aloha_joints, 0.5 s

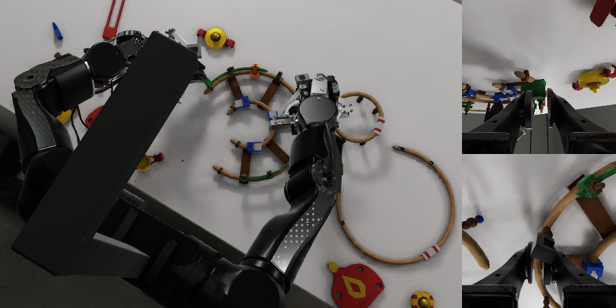R joints 56 -1 -70 21 52 19 -64, 390 -86 22, 3 -4 -100, -61 79 -5, 12. L joints -37 -43 61 63 -39 -35 11, 365 177 54, 42 -55 -72, 80 60 0, 17. Camera 38 -107 1193, 18 11 -98, 53 -85 0
[-0.640, -0.748, 1.071, 1.100, -0.676, -0.611, 0.197, 0.21, 0.981, -0.025, -1.220, 0.362, 0.910, 0.328, -1.124, 0.14]

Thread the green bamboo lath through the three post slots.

[-0.640, -0.747, 1.069, 1.100, -0.677, -0.611, 0.197, 0.19, 0.967, -0.031, -1.215, 0.380, 0.921, 0.343, -1.128, 0.00]
